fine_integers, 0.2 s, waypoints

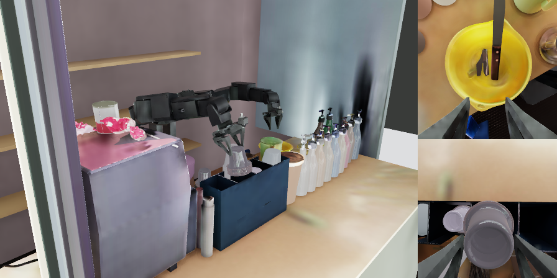R 770 -251 336, 45 11 -88, 3 -99 -11, 61. L 417 477 169, 28 -15 -95, -50 -87 -1, 44. Base. Camera 1588 -1186 829, -67 66 -34, 70 72 0
76979,-25129,33591,-29461,-95,-7078,6131,41729,47676,16945,29252,-7846,4754,4438,0,0,0

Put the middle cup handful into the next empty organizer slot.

76158,-25866,32593,-29518,-192,-6899,5723,41774,47678,16892,29261,-7811,4842,4442,0,0,-1
